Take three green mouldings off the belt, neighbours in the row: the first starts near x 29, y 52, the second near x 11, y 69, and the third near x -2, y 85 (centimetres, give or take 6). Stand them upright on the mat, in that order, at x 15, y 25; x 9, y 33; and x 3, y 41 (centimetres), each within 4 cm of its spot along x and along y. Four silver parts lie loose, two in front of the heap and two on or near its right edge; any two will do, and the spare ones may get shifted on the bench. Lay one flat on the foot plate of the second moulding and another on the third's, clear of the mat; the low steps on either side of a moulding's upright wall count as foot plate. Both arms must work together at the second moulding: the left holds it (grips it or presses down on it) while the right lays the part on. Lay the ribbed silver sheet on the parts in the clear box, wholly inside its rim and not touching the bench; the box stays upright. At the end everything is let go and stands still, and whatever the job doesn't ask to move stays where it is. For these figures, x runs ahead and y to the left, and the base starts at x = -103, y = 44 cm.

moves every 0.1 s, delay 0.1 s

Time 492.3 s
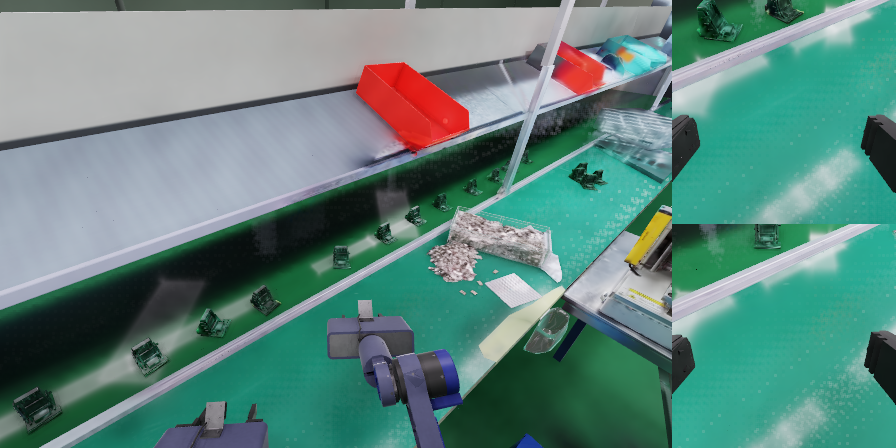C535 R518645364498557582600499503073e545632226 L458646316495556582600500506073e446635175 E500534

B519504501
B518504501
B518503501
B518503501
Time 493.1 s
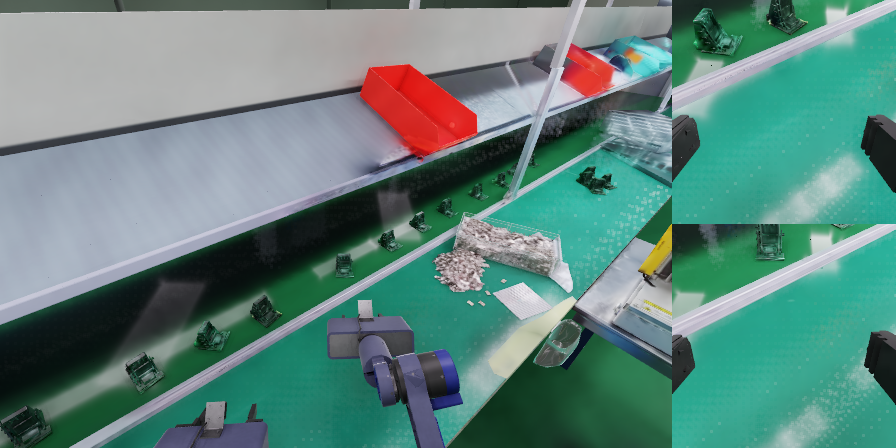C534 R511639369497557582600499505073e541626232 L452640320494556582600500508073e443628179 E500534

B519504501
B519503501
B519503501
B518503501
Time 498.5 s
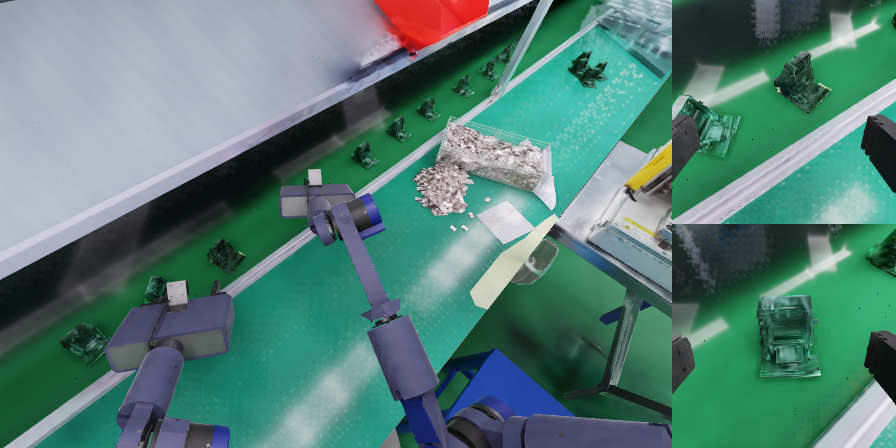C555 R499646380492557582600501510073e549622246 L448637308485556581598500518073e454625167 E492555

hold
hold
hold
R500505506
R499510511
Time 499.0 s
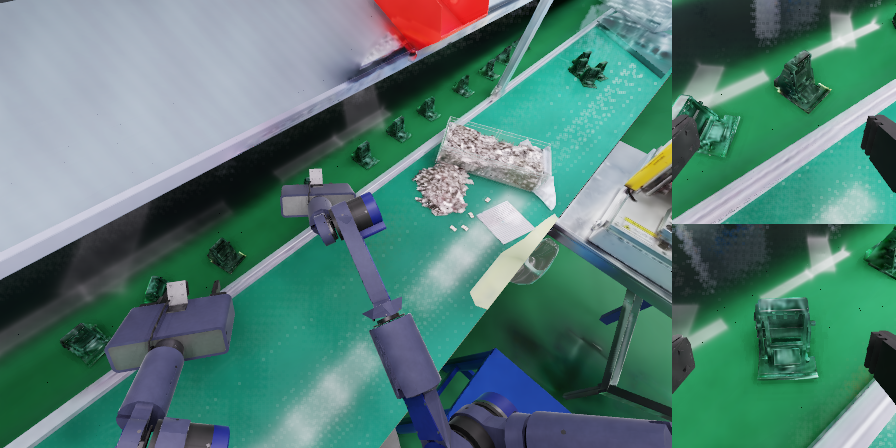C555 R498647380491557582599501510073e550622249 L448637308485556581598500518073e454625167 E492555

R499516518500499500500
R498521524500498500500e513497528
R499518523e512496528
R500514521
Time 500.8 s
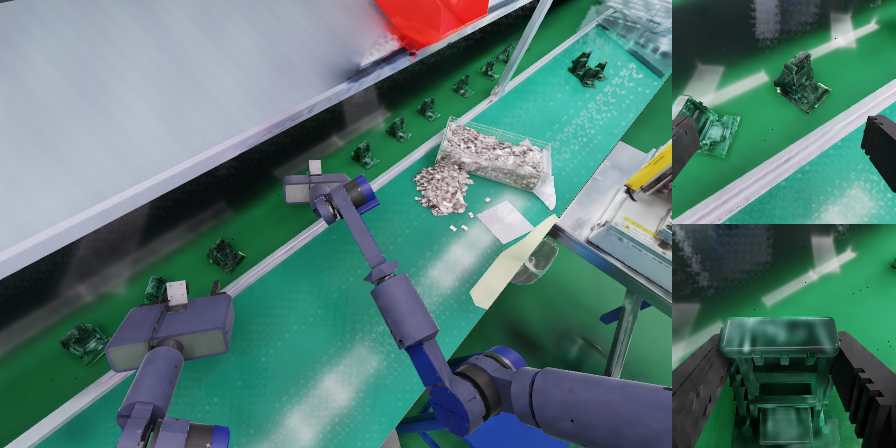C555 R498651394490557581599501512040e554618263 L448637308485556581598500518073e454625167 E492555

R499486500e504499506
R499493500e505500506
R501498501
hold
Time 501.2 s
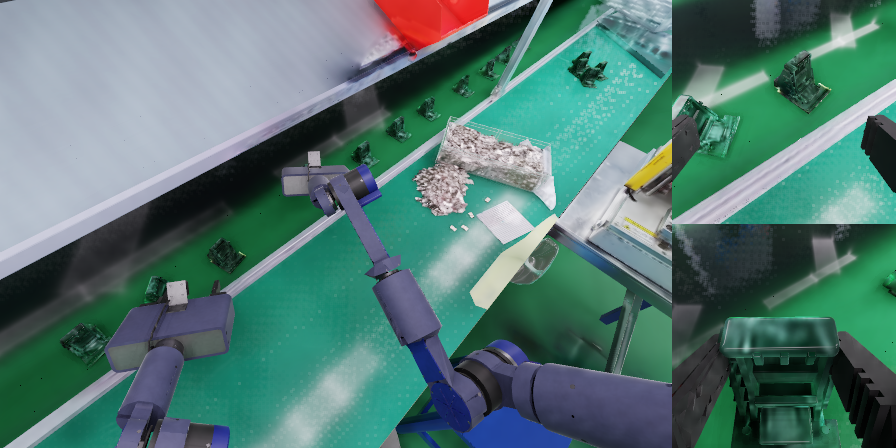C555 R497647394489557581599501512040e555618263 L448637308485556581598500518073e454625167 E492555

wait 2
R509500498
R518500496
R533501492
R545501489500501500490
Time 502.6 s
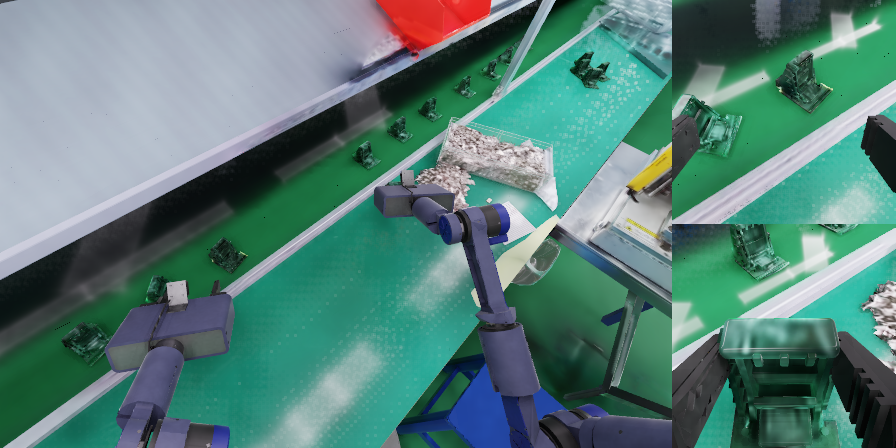C555 R556650381491557581599501510040e592639246 L448637308485556581598500518073e454625167 E492555

R518523495
R505522499
R500516500
R500510500
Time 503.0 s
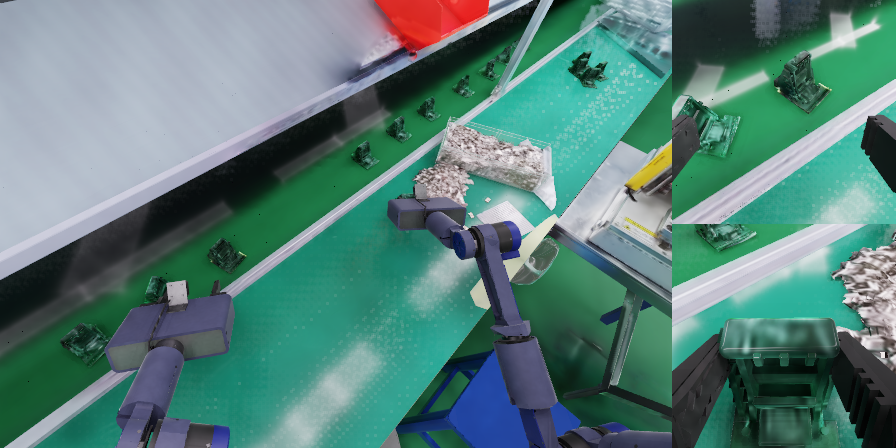C555 R559658380492557581600500510040e596641243 L448637308485556581598500518073e454625167 E492555

R500504500500500500522
R500501499500500500522
R500500500500500500512
hold
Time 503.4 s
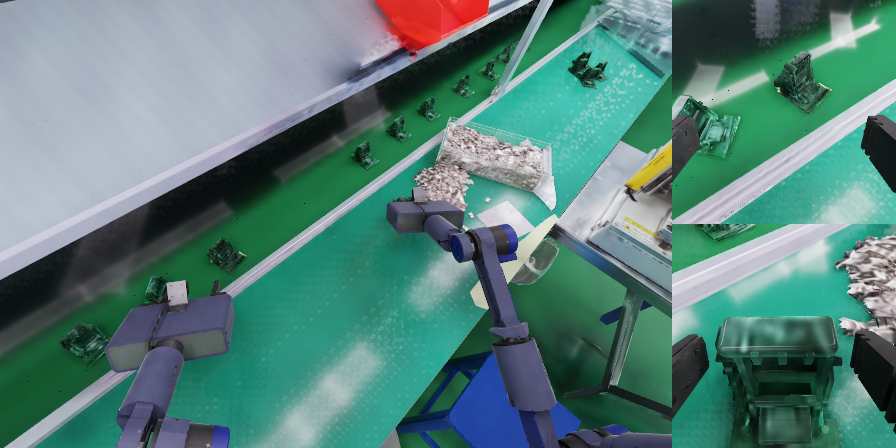C555 R559659380492558581600500510061e596641242 L448637308485556581598500518073e454625167 E492555

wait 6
R500494494
R501488489
R505480483498502501500 L503502505499495500500e488512515
R509475477495505502500 L505504511499491500500e489514525
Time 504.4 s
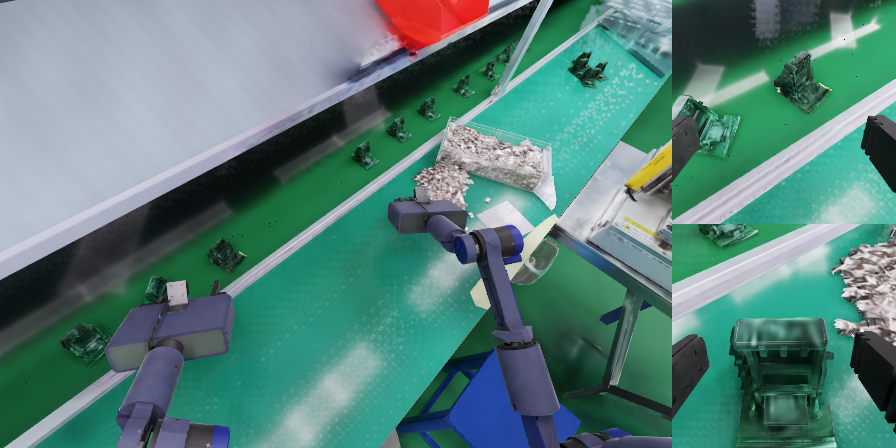C555 R559653376492558581600501509061e595641241 L448638308483558580597499522072e453626169 E492555

R506485486497503501495e493500496 L502501509500495501500e490510518
R514498494491508503495 L505504515500489500500
R513501497492507503500e487497510 L505504513500490500500e502504525
R514498498491509504500 L508503517500488501500e502504536
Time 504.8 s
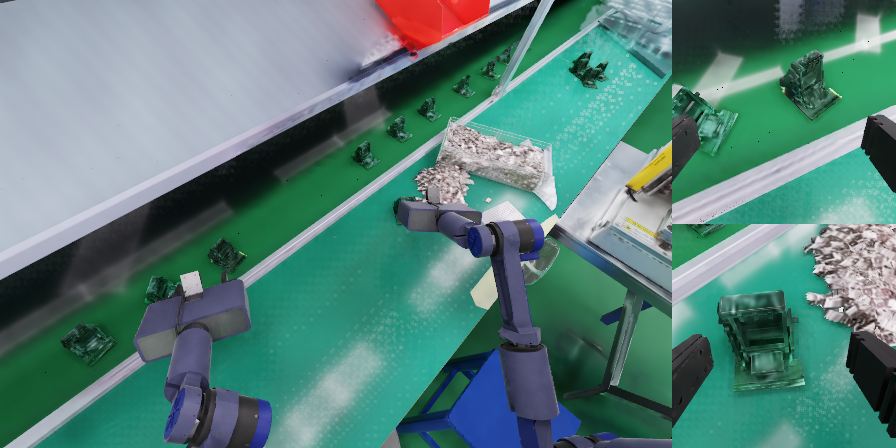C555 R564649372497565576600505499057e591641242 L451639314472558577594500534072e451630180 E492555

R512501497492507503495e488495512 L504503513500489500500e500504530
R503498501498502501495e497498504 L503497506e491506516
Re500500501 Le485508510
R513503499491508503500 L506505517500487500500
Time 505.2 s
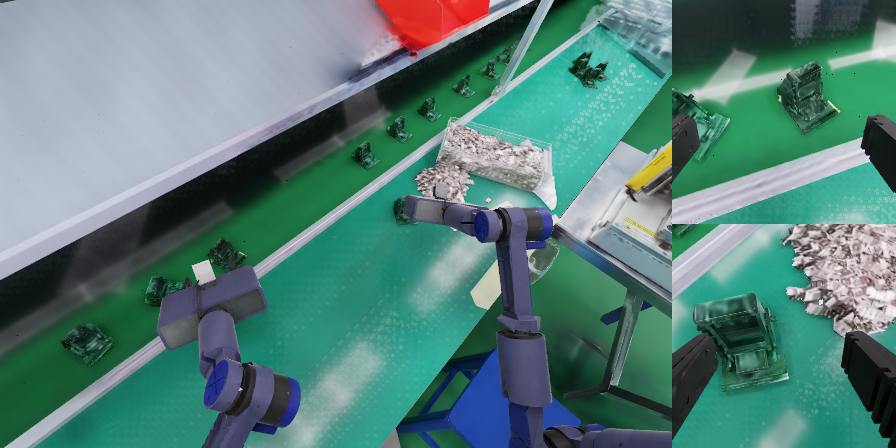C555 R568650371500571570599507492052e587639246 L452640317465558573590500543072e450632191 E492555

R513504499492507503500e489494514 L506505517500487500500e506497537
R502499502e497498504 L504497506e490505520
R500500500e500500501 Le486506510
Re500500501 Le487506510
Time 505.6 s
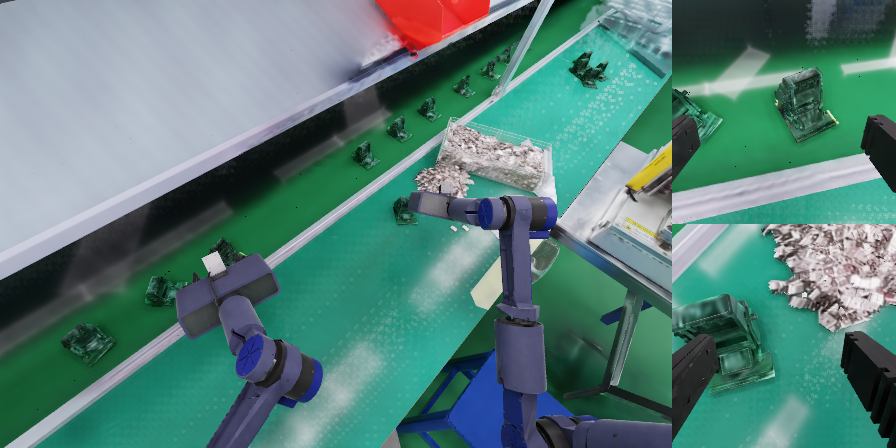C555 R571651371503576565598509485052e584638250 L454642321457558569585500553072e449632201 E492555

Re499500501 Le487505511
R513504499491508504500 L506505517500487500500
R513503499491508504495e490492517 L507505516500487500500e507491539
R503498502498502501495e497497506 L505496507e488501524
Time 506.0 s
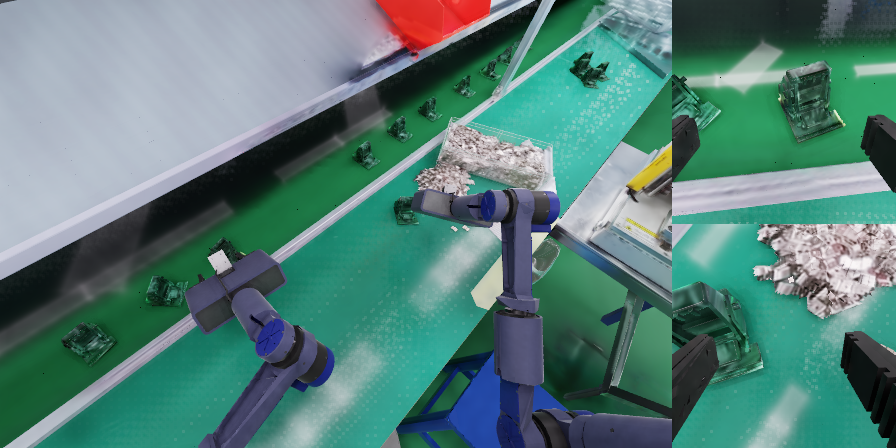C555 R575652371505581559597511478049e583636254 L456642325450558564579499562072e449631211 E492555

R513504500491508503500 L502504512499490501500
R513504499491508503500e493492517 L503504512499490501500e501491534
R503498501e498498505 L502495505e488500522
Re500500499 L496499501e484503514
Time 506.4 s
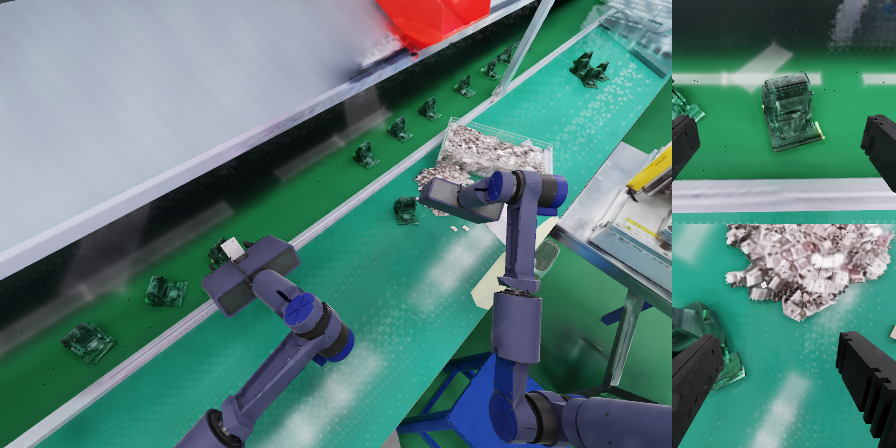C555 R578653371506585552595511470048e581634259 L458644328445559559573500568072e450628220 E492555

R513503499492507503500 L502504512500489500500
R513503499492507503495e495491517 L502504512500489500500e504486532
R503499501498502501495e498497506 L499497505e489497520
Re500500501 L495498500e485502513
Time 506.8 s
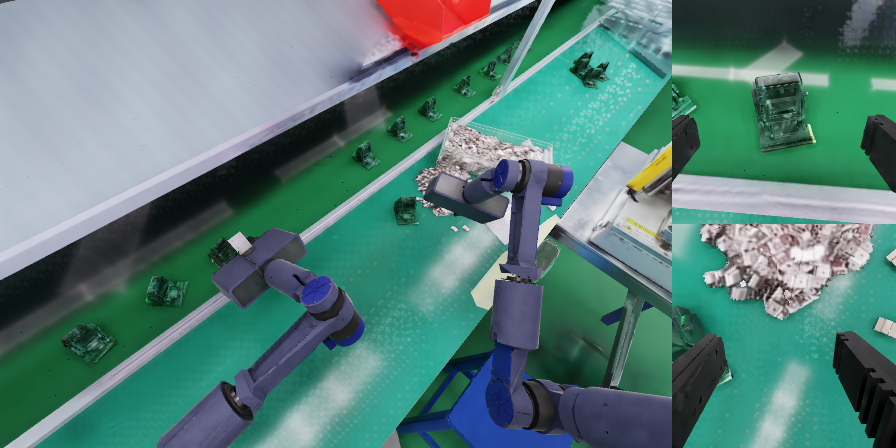C555 R581654370507589545592511463044e580631263 L459645331441560554567499574072e449625229 E492555

R513503500491508503500 L497501504500495501500
R513503500492508503500e497490518 L497501505500495501500e496493518
R503498502e499497505 L497498502e489498515
R513504499491508503500 L497500505500495501500
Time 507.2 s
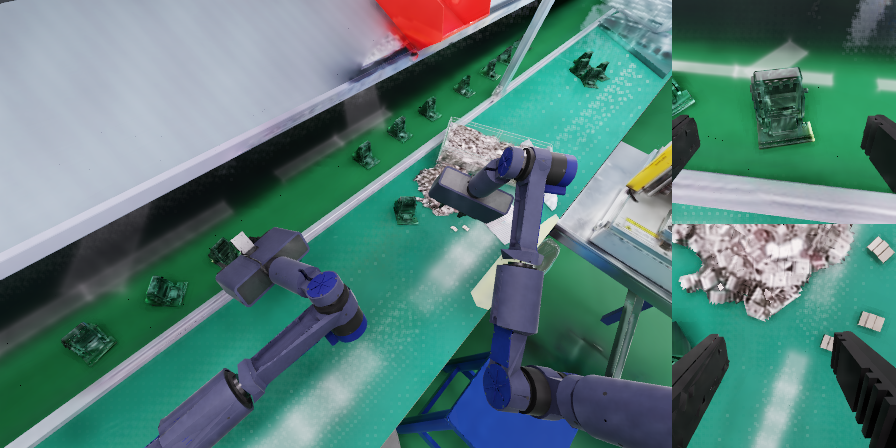C555 R584654370507592538589511456043e579627269 L460646332439560552565500576072e448624233 E492555

R525507498482515507495 L497501505500495501500
R528504500482517508495 L496498502
R525505500484515506494 L495499500e488500511
R521503500486512505500 L495499500e486499513
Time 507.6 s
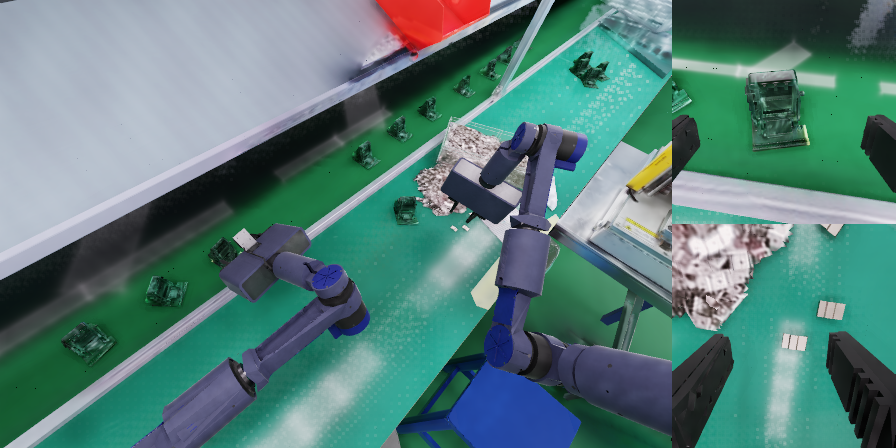C555 R595658369502600508574504433037e581619282 L461647333438560550562500578072e447622236 E492555

R515501501490509504500 L493498501
R510501501494506502500 L494499500
R505501500497502501500 L496500500
L498500500
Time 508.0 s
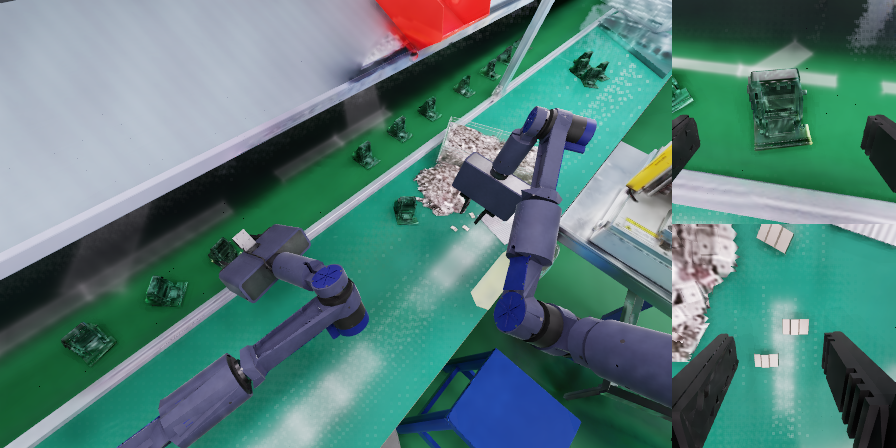C555 R599659369500600500569500428036e583614288 L460646333437559549561500579072e445622238 E492555

hold
hold
hold
hold
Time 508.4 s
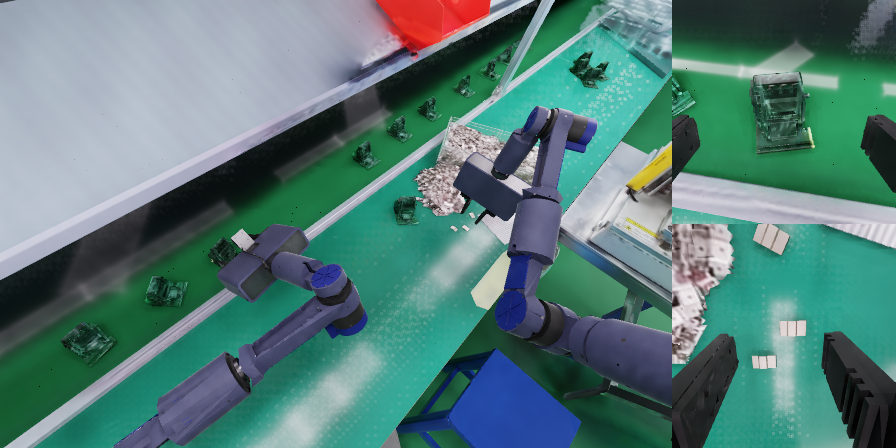C555 R599659369500600500569500428036e583614288 L459646333436559549561500579072e445622239 E492555

hold
R501505499500501500495 L495505503500498500500
R502512498500501500495 L490510507501497501500
R502516497500501500494 L484516511501495501500
R502519497 L479521514500493501500
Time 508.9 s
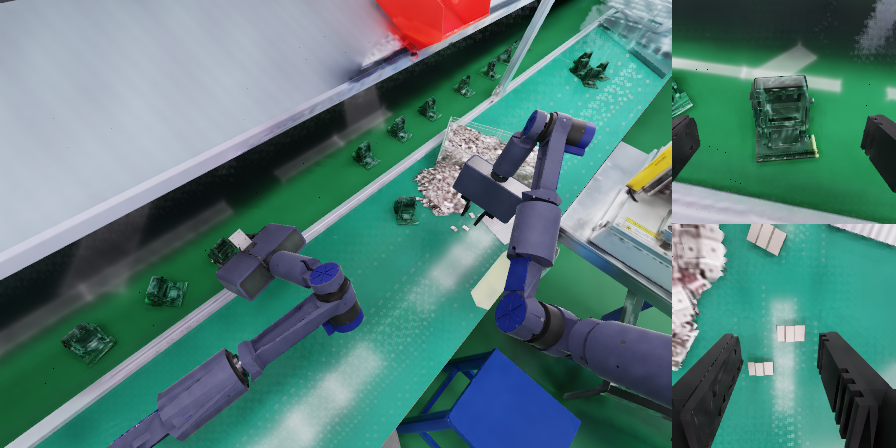C555 R599664369499600500568500427029e584616287 L454652336433558546556500583072e443621241 E492555

R501516498 L481518514500496501500e490495515
R500512499 L484513512500498501500e487498512
R500506500 L486511509
L489509507
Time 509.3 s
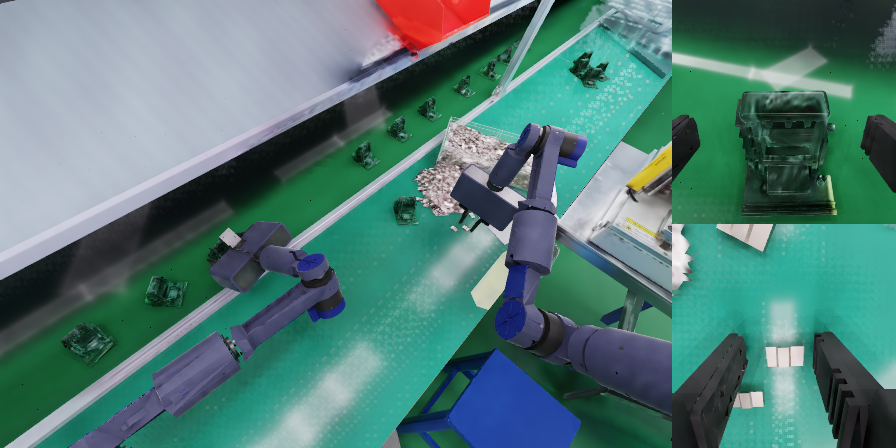C555 R600668368499600500568500427028e584617286 L448657341431557543553501585072e441620245 E492555

L495504503
hold
hold
hold
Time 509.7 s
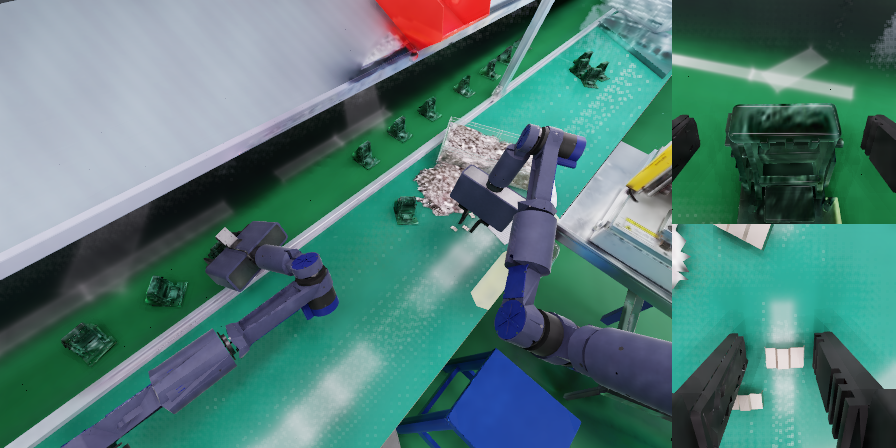C555 R600668368499600500568500427028e584617285 L447658342430557543553501585072e439620245 E492555

R501502499
R501503499
R500502499
hold
R500500500500500500481 L500500500500500500460
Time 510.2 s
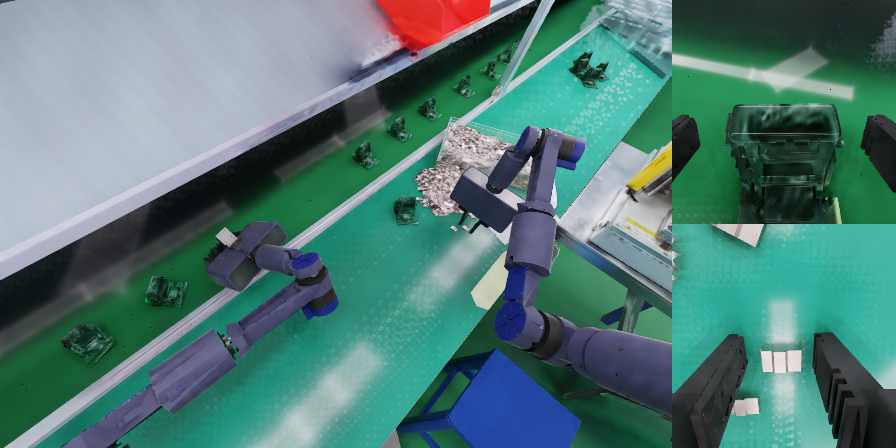C555 R600669368499600500568500427028e584618285 L447658342430557543553501585072e439620245 E492555

R500500500500500500481 L500500500500500500460
R500500500500500500492 L500500500500500500469
R500500500500500500494 L500500500500500500486
R500500500500500500494 L500500500500500500488
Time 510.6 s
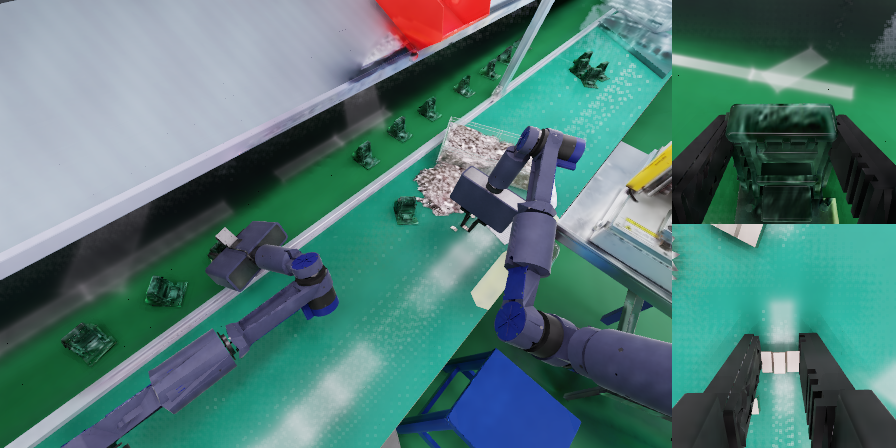C555 R600669368499600500568500427015e584618285 L447658342430557543553501585040e439620245 E492555

R500500500500500500494 L500500501500500500489
L500500500500500500489
R500491500 L500494500
R500481500 L500489500
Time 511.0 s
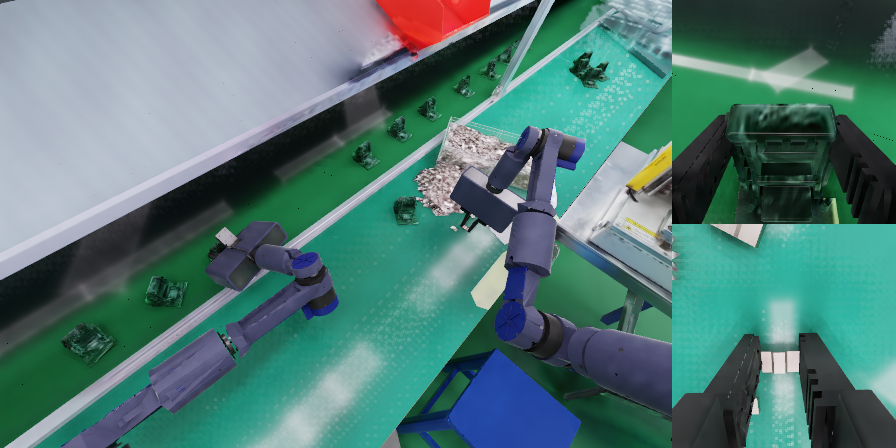C555 R600667367499600500568500427015e584616286 L447657342431558544553500585040e439620246 E492555

R500469501 L500482500
R499460501 L500476500e492497509
R499467501 L500480501e492497509
R500477501 L499486501
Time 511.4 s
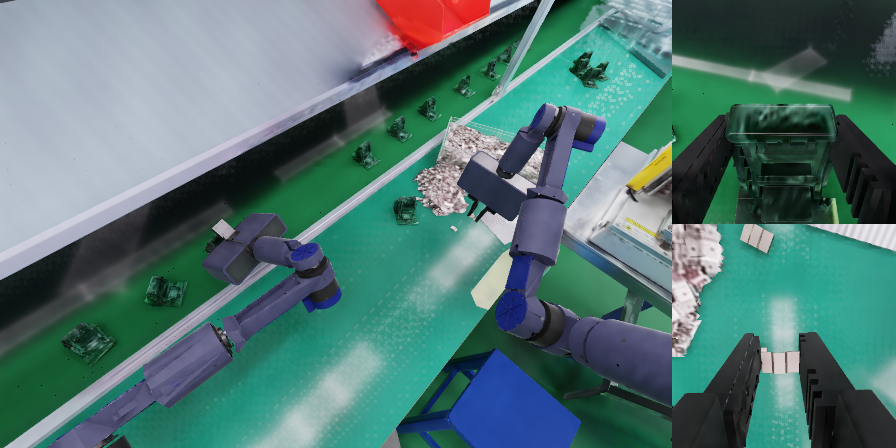C555 R600653368499600500568501426015e583614289 L447649342431558543553500585040e438619248 E492555

R500489501 L500493500
R500497500
hold
hold
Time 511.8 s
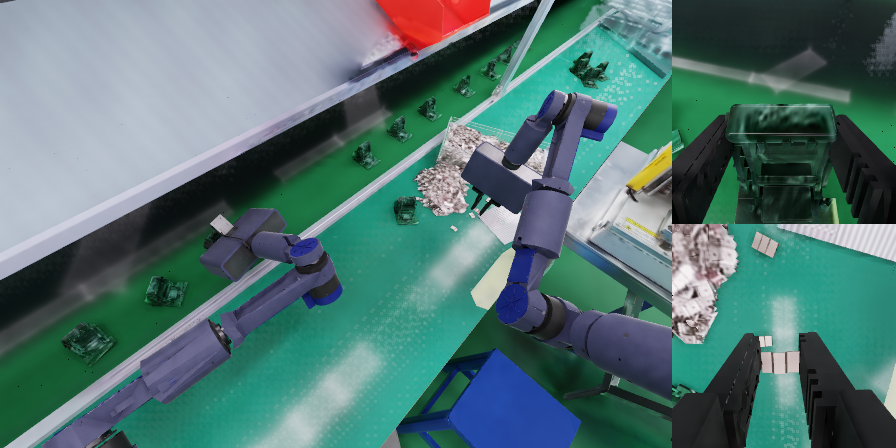C555 R600651368499600500568501426015e583612290 L447647342431557545554500584040e437619248 E492555

hold
L508500502500505500490
L516500504500509500490
L530501507500515499490
L541501509500521499490
L549501510501525500490
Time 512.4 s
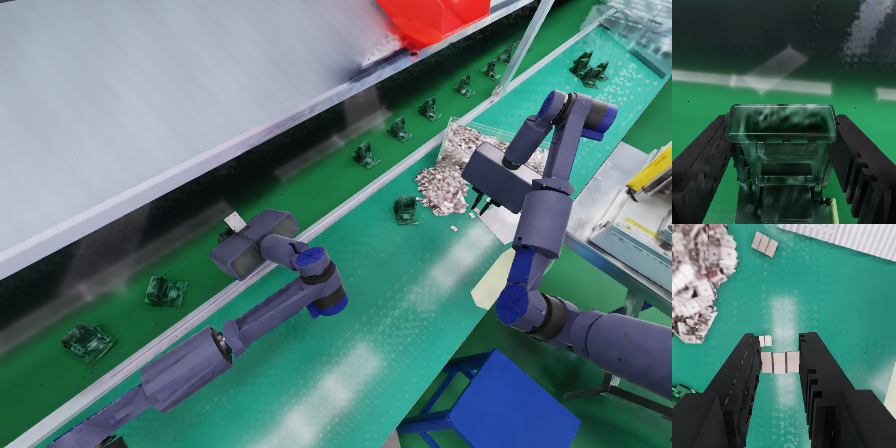C555 R600651368499600500568501426015e583612290 L462646346446557561575500566040e436621246 E492555

L554501511501527500490
L555501511500528500490
L556501511500529500490
L556500511500529499490
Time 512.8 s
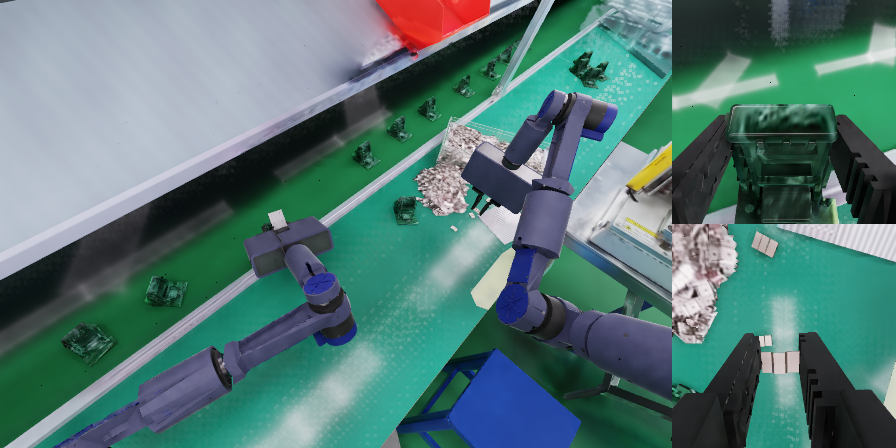C555 R600651368499600500568501426015e583612290 L484646350473557578594500533040e434622245 E492555

L555500511500528499490
Re494498500 L556500512500528500490
Re493498500 L556500512501529500490
R491501500 L556499511501529499490
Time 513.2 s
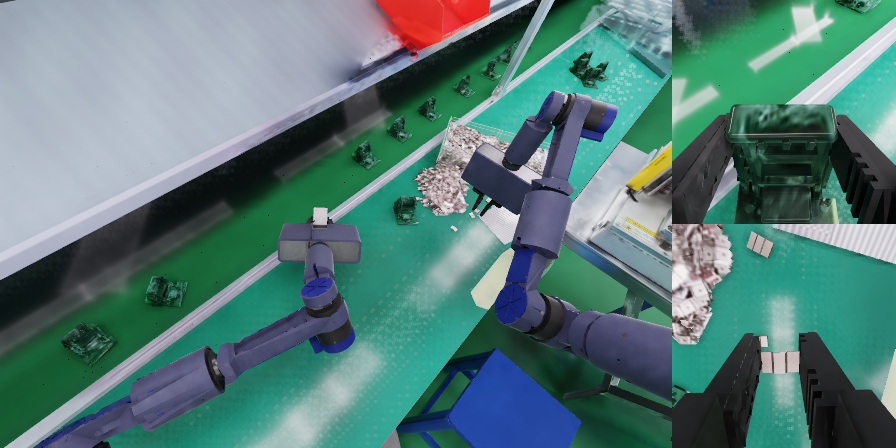C555 R600651367499600499568500427015e582612290 L509647355509557582599500489040e432621248 E492555

R483500501499499500490 L555500511500528499490
R468500500499497501490 L555499512500528500490
R457500500499497502490 L554498512500528500490
R448501500498496502490 L543506509500521499490
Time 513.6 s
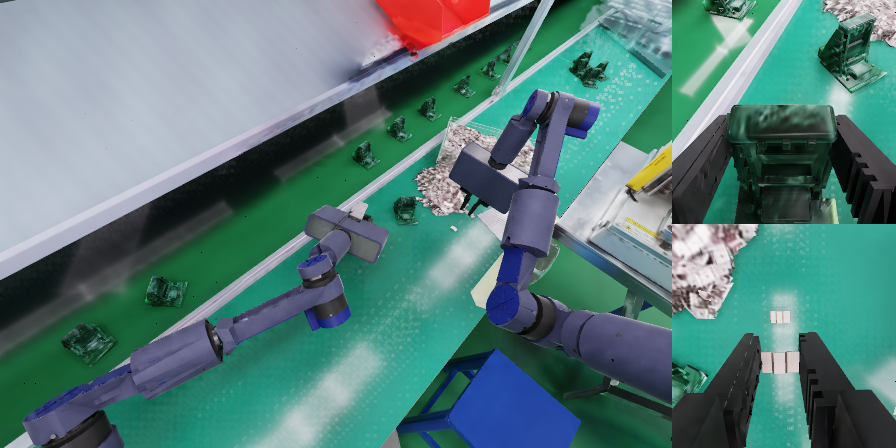C555 R585651368497600498570500429015e575609289 L535648360546557568583501444040e432614256 E492555

R442500500498495502490 L530516507500514499490
R439500500498495502490 L515520503500507499490
R439500500497496502490 L504519500
R447499500498496502490 L501515499
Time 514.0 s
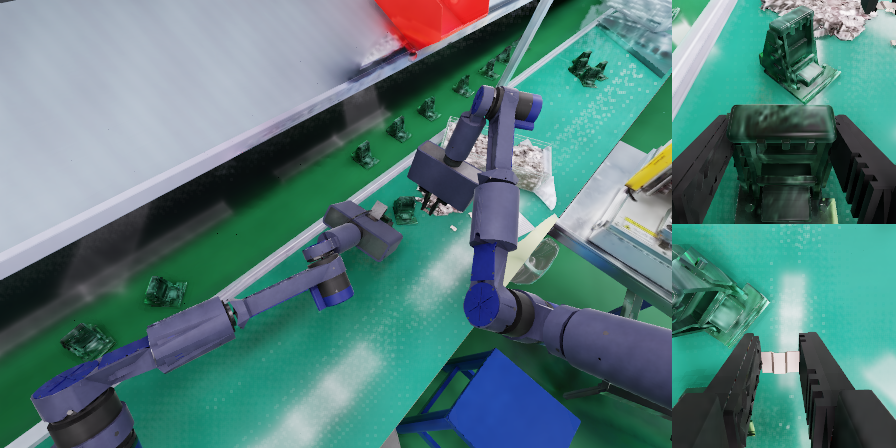C555 R562652367495600494574499433015e566605289 L541655361552557564577500436040e435610259 E492555

R454499500499496502490 L500510499
R467499500499497501490 L500505500
R478499500
R489499501
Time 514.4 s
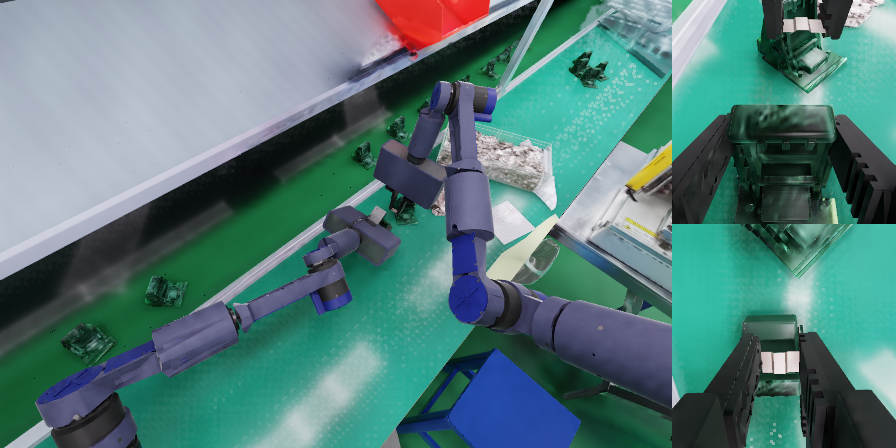C555 R547652367494599492577500436015e560600289 L541658361552557564577500437040e436610258 E492555

R497499501
hold
hold
R499507500
R498514500500501500490
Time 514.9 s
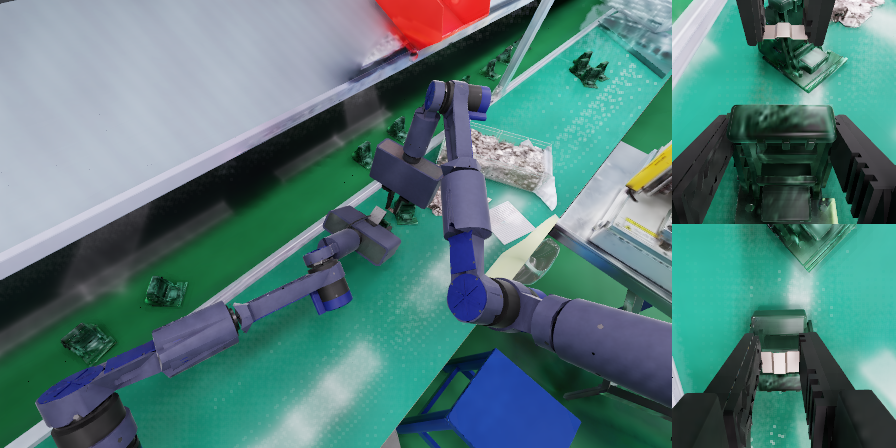C555 R546652368494600493577500436015e559600289 L541658361552557564577500436040e436610258 E492555

R498519499500502501490
R498523498
R498521498
R498516499
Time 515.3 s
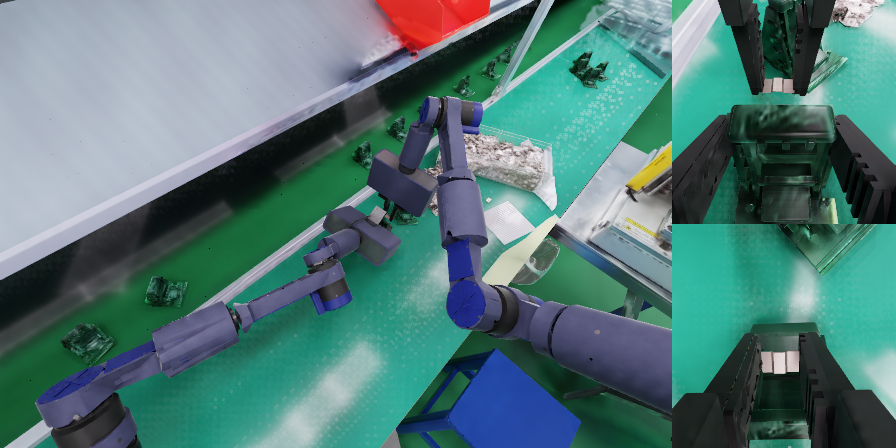C555 R545661367493600493576501435015e559602287 L541658361552557564577500436040e436610258 E492555

R499511499
R500508499
R500504500500500500514
R500501500500500500508
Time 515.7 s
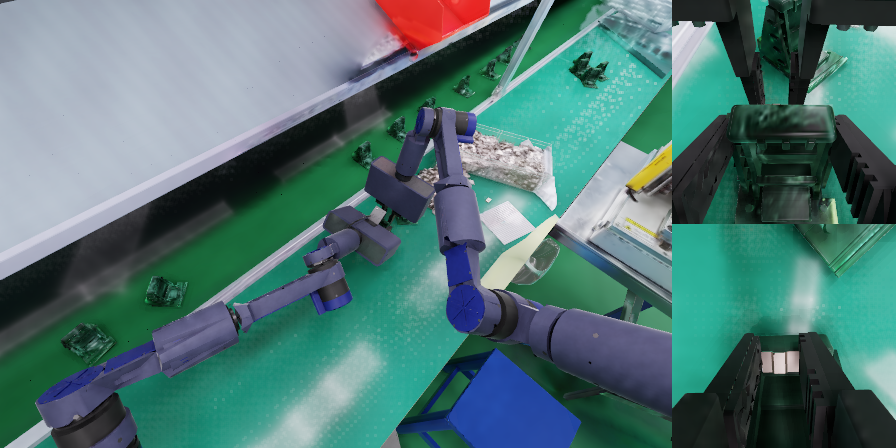C555 R545665367493600493576501435023e559603286 L541658361552557564577500436040e436610258 E492555

hold
hold
hold
hold
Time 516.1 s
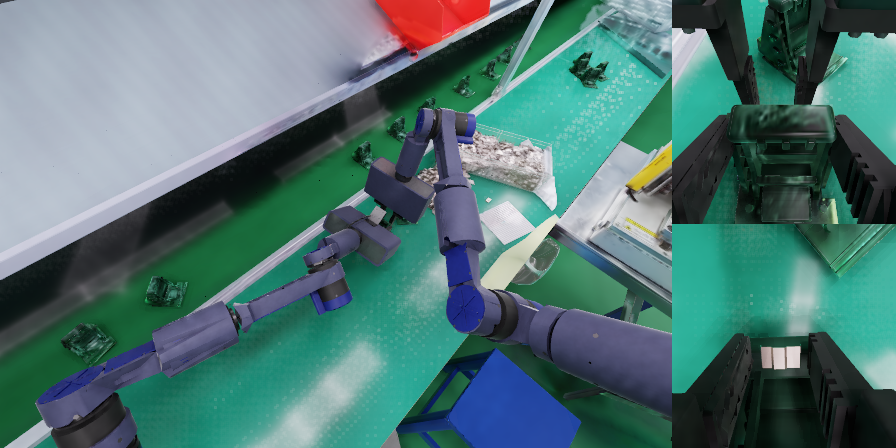C555 R545665367493600493576501435023e559603286 L541658361552557564577500436040e436610258 E492555

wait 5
R502500502501500499500
R504499505502500498500
R504499506502500497500
R505500506502500497500
R503501504502500498500
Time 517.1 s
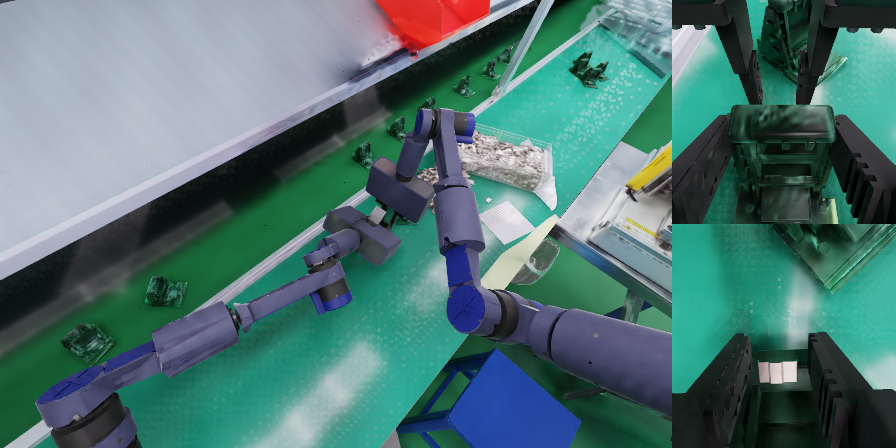C555 R547665369497600496576500435023e560603286 L541658361552557564577500436040e436610258 E492555

R501501501502500499500
R500501500501500499484
R499502500500500500484
R499501499500500500494
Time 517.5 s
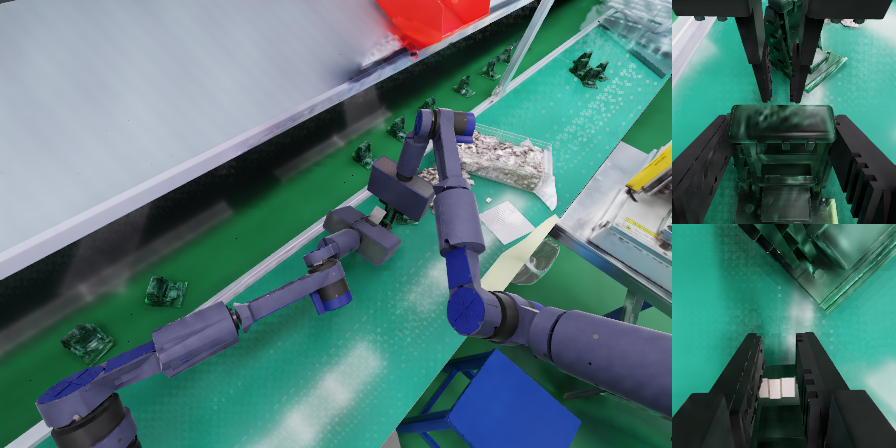C555 R547665370498600497575500434006e560604286 L541658361552557564577500436040e436610258 E492555

R499500498
R498500498
R498500498
R498500499
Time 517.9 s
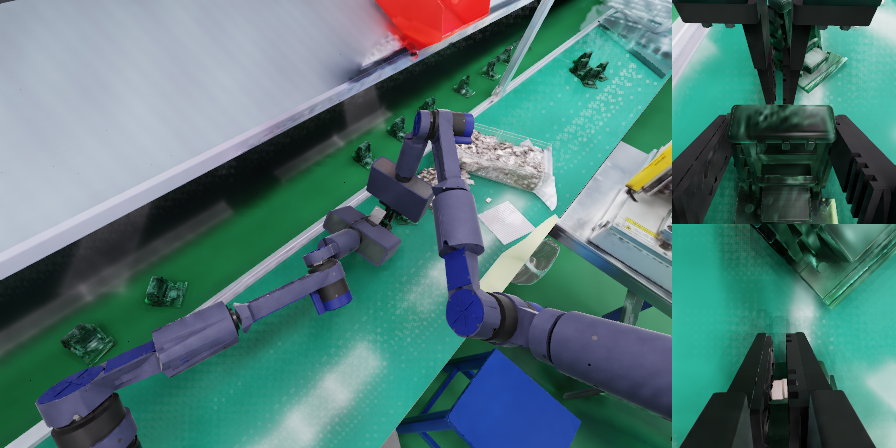C555 R547665369498600498575500434005e559604285 L541658361552557564577500436040e436610258 E492555

R498501499
R499500499
R499500498
hold
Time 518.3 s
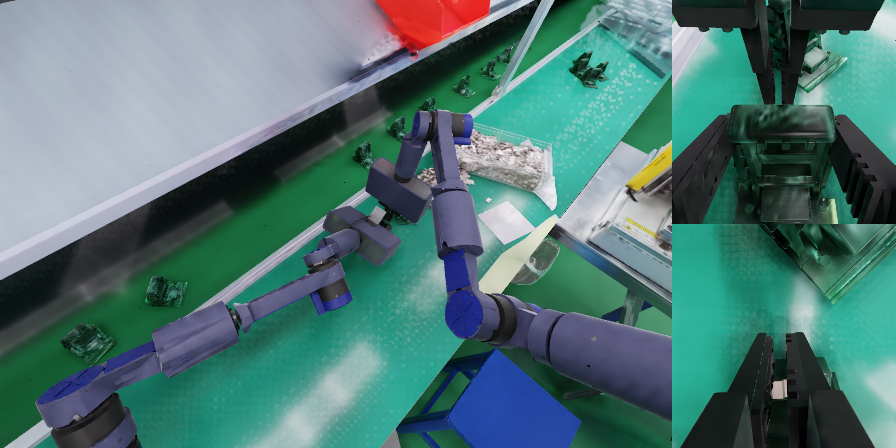C555 R546665369498600498575500434005e559604285 L541658361552557564577500436040e436610258 E492555

hold
R501500501
R502499503
R502494503500500500511
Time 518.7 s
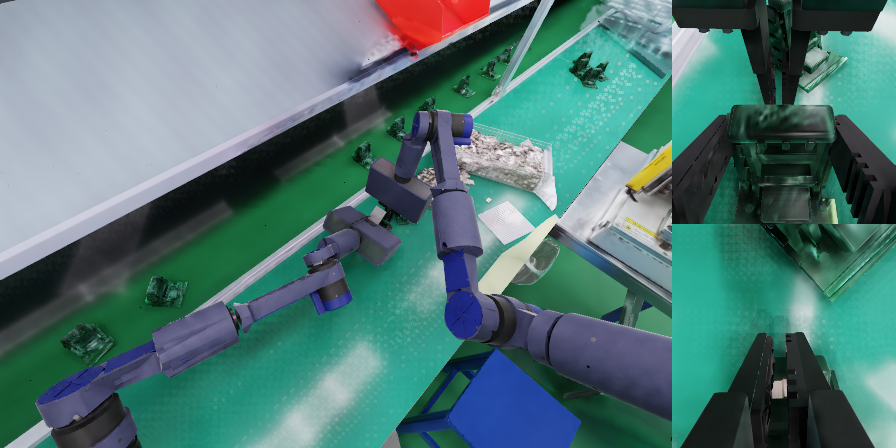C555 R546665369498600497576500434008e559604285 L541658361552557564577500436040e436610258 E492555

R501489502500500500511
R500485500500500500523
R499481499501500500518
R499488500501500500507
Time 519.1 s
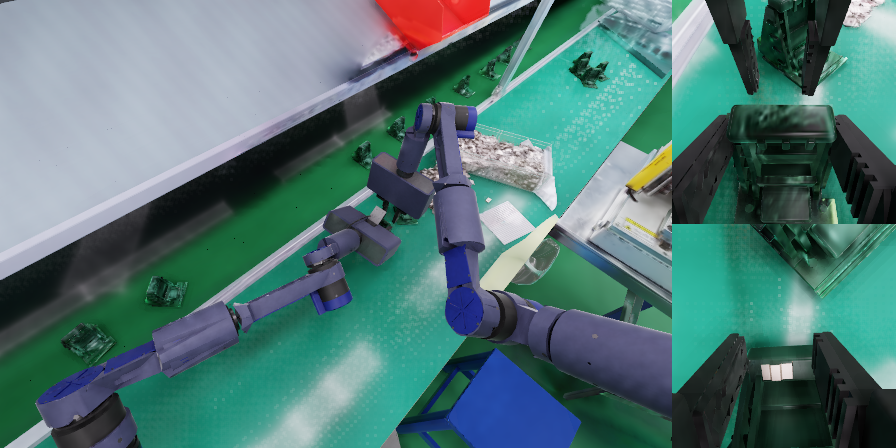C555 R547659369498600498575500434033e559603286 L541658361552557564577500436040e436610258 E492555

R499497500
hold
hold
R500491500 L499500500500500500522
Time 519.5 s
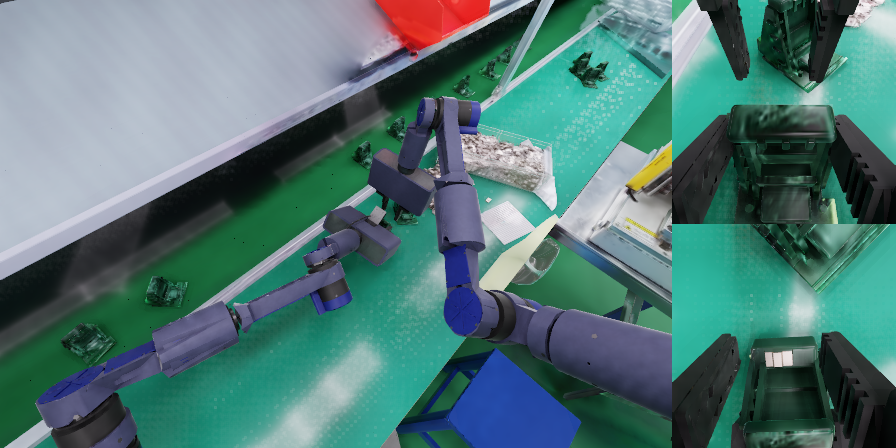C555 R547658369498600498575500434034e558602286 L541658361552557564577500436045e436610258 E492555

R501482501 L500500500500500500522
R515480501 L500500500500500500512
R529480499
R546490498501500499500 L496493495
